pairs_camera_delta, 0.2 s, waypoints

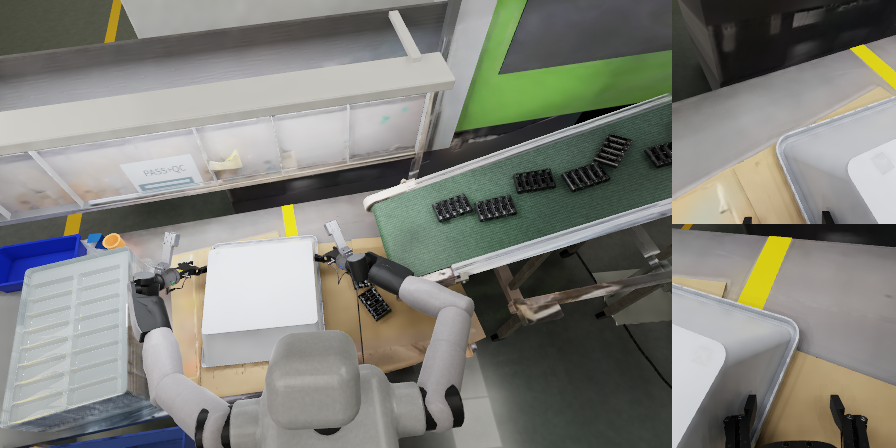R -36 107 1452, -42 -9 90, 87 -32 37, 69. L -504 152 1429, 29 -14 95, 95 17 -26, 69. Camera 1334, -1 -54 -84

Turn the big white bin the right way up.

R: position x=-17 y=-4 z=-9 rotation rx=+0.9 ry=-2.0 rz=-0.5 grip=+1 | L: position x=+17 y=-7 z=-5 rotation rx=+1.4 ry=+1.1 rz=-0.2 grip=+2
